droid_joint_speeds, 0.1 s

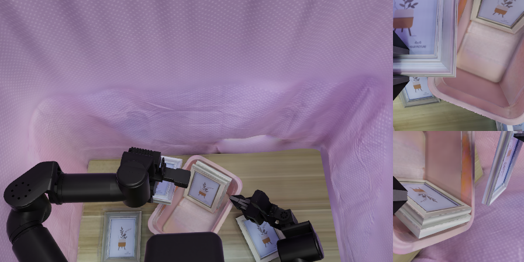R joints 29 -24 -4 -130 1 29 52, 331 -160 193, 47 71 -53, 83 -55 1, 0. L joints -84 39 -95 -128 3 77 -87, 333 123 287, -22 6 -97, -95 19 23, 27. Camera 53 -29 1412, 41 0 -91, -2 -100 -1

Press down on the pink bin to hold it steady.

[0.00, 0.00, 0.00, 0.00, 0.00, 0.00, 0.00, 1.00, -0.17, -0.23, -0.07, -0.15, 0.07, 0.02, -0.22, 1.00]
